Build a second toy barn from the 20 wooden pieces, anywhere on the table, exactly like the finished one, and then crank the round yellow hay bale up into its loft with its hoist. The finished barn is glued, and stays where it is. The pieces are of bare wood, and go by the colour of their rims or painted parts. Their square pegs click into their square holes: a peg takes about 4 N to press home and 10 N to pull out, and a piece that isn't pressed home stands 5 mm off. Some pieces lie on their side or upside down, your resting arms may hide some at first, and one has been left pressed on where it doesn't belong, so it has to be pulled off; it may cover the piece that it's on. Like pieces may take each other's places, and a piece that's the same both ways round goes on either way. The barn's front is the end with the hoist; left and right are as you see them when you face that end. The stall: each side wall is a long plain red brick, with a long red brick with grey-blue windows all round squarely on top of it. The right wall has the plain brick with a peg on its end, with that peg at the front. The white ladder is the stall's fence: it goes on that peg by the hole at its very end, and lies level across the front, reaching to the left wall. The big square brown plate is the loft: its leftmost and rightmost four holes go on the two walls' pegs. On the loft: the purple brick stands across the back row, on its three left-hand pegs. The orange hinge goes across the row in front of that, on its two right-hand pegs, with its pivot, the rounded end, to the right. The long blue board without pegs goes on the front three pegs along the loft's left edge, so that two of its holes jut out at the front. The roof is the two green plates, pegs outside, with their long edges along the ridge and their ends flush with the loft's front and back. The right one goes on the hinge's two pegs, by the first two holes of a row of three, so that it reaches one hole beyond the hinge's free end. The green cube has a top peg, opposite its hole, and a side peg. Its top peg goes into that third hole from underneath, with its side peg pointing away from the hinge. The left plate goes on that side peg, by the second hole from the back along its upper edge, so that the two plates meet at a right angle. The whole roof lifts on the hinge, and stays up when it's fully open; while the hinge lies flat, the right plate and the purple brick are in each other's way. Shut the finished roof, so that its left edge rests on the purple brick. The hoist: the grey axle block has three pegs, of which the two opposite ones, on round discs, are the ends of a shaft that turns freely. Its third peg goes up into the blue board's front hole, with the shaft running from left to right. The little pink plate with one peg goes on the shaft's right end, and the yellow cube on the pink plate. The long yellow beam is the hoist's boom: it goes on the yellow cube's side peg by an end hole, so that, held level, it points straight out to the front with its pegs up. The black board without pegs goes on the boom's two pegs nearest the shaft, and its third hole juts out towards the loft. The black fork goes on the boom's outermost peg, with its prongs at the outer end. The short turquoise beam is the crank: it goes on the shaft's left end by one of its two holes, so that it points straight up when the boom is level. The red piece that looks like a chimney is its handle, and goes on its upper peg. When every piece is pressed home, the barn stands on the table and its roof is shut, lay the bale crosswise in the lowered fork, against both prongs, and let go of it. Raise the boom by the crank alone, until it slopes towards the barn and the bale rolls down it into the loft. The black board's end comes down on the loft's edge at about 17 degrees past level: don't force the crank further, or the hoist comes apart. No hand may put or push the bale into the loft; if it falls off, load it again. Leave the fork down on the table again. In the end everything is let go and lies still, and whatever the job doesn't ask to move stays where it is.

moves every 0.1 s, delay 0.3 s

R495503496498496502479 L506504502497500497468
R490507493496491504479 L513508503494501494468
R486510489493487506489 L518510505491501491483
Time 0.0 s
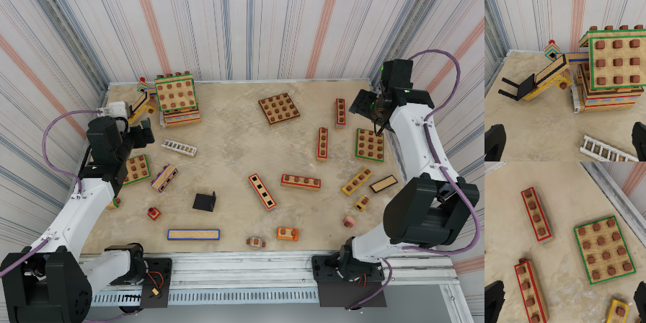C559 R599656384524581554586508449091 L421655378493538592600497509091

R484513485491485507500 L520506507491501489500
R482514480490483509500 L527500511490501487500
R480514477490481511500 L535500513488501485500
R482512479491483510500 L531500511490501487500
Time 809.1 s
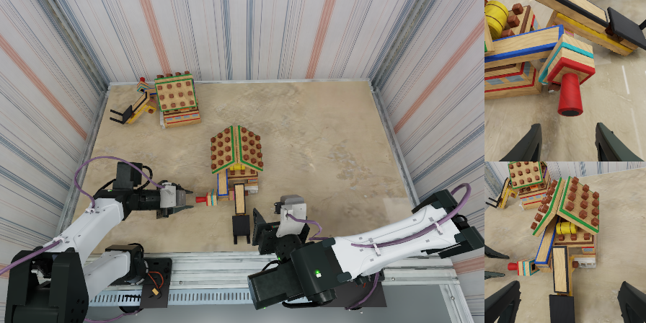C559 R516649307472541587595523519069 L464687328583552520507525403039

L489480507481489492500
L488479510479486491500
L487478511477484490530
L486479510475483489530
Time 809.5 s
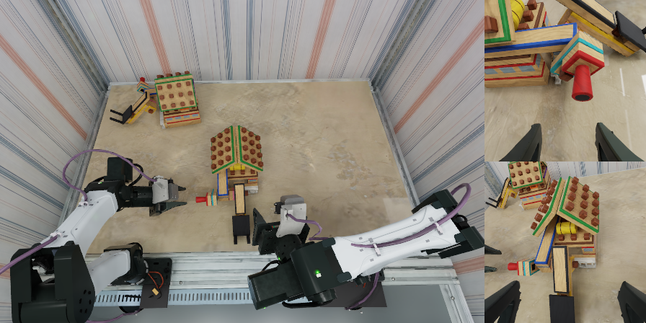C559 R516649307472541587595523519069 L459683330583552521515516402039

L485479510475483488516
L485479509475483488500
L485479508475483487500
L485479508476483487500
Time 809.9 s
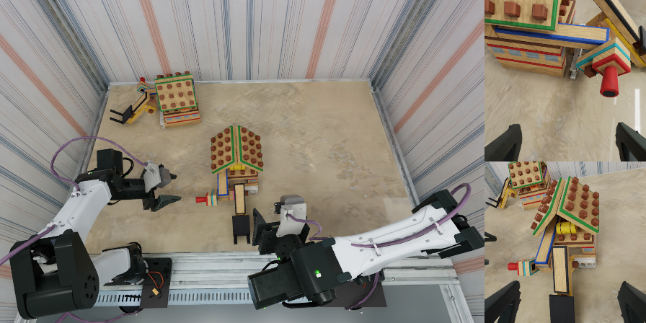C559 R516649307472541587595523519069 L453679336581553526533497405069

L485479508476483486500
L485479508476483486500
L484479507476483485500
L483479507477483485500
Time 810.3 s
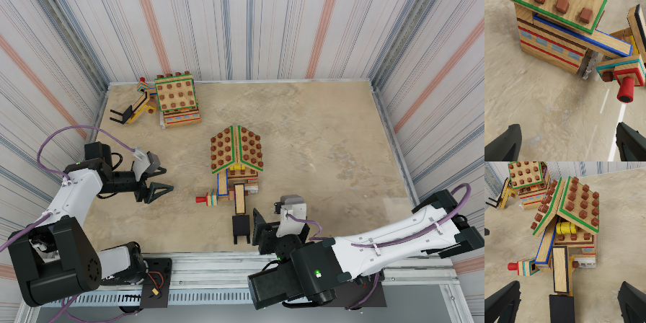C559 R516649307472541587595523519069 L447676341579553531548478415069

L483479506477483484500
L483478506477483484500
L482478505477482484500
L482478505478482483500
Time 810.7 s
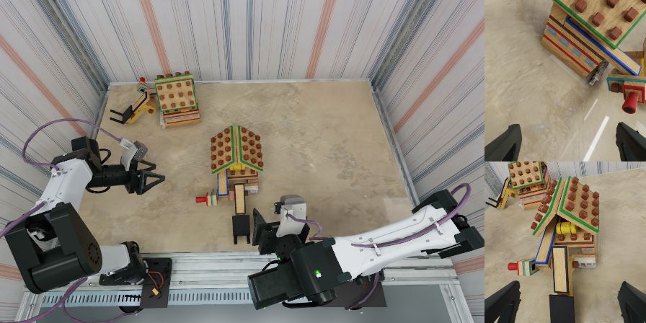C559 R516649307472541587595523519069 L441673345577553534558461429069

L483480503479483483500
L485481502480484484500
L489482501483487485500
L492483500487489487500
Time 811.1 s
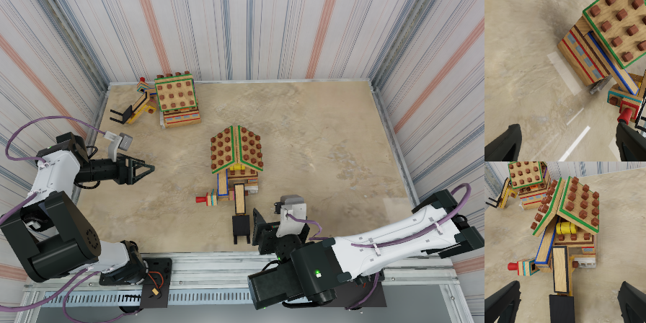C559 R516649307472541587595523519069 L432669348575553539566443451069

L493485500490492488500
L494486500492493489500
L494486501493494490500
L495485501494494490500
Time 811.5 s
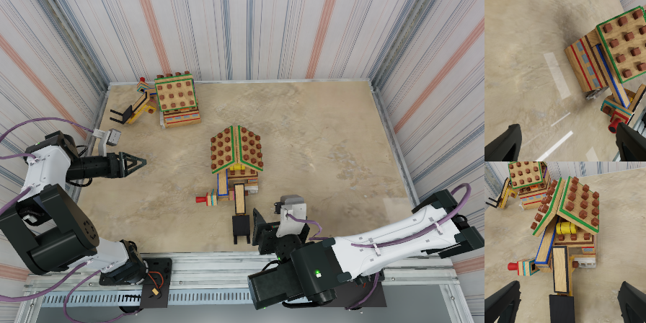C559 R516649307472541587595523519069 L428667350574553541567434466069

L495485501494494490500
L496486501495495491500
L498487500496496491500
L501488499497497492500
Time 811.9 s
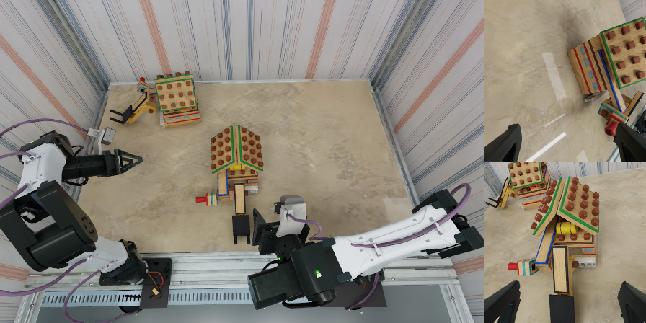C559 R516649307472541587595523519069 L425666351573553543567431472069

L502489498498498492500
L502489498498498492500
L502489498498498493500
L502490499498499494500
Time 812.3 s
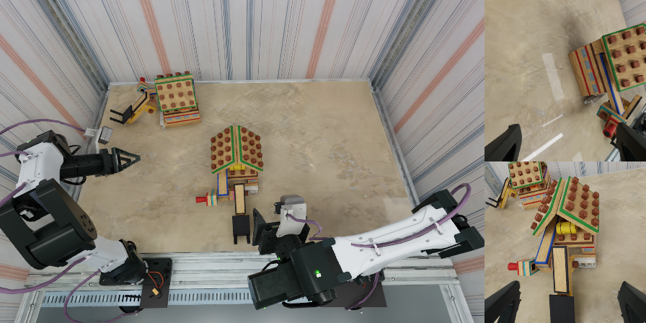C559 R516649307472541587595523519069 L425666351573553543566430474069

L502492499499499495500
L502496498499500497500
L501499498
hold
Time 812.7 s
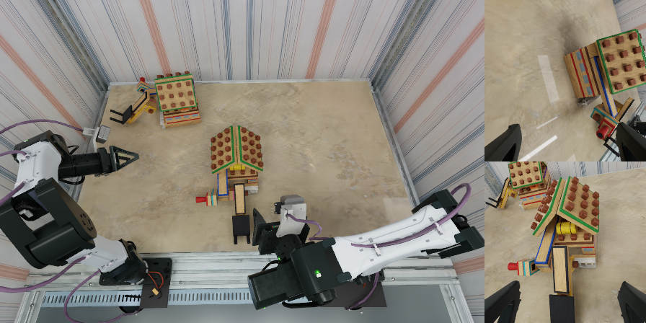C559 R516649307472541587595523519069 L425663351575550544563426476069

hold
hold
hold
hold
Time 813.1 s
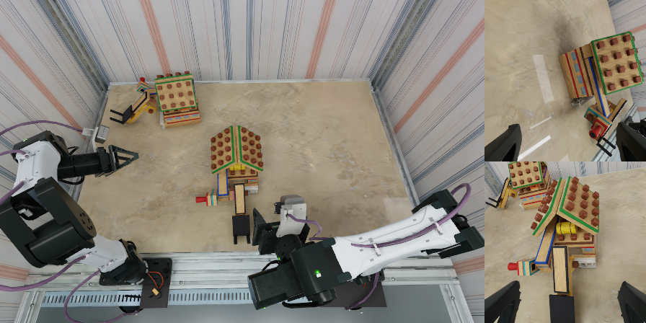C559 R516649307472541587595523519069 L425663350576549543561424477069

hold
hold
hold
hold
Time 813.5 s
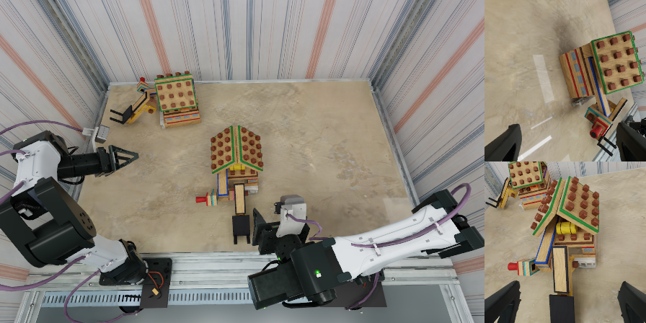C559 R516649307472541587595523519069 L425663351576549543562425476069

hold
hold
hold
hold
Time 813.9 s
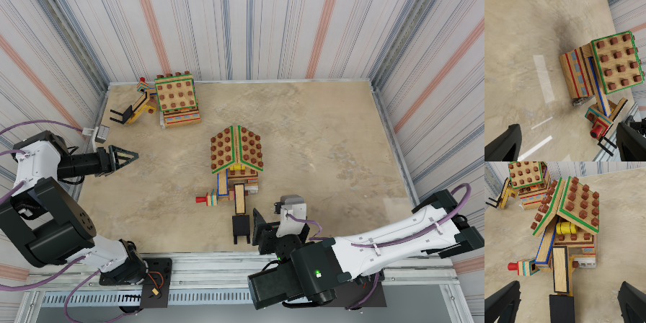C559 R516649307472541587595523519069 L425663351576549543562425476069

hold
hold
hold
hold
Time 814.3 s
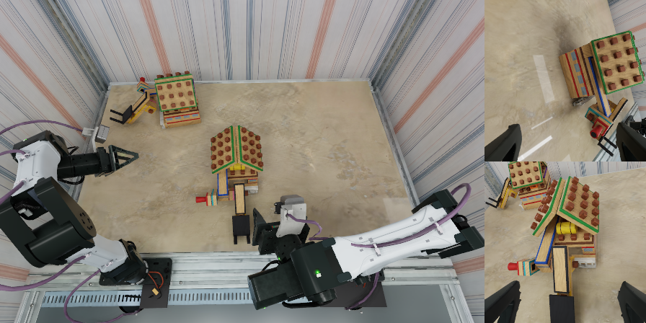C559 R516649307472541587595523519069 L425663351576549543562425476069

done
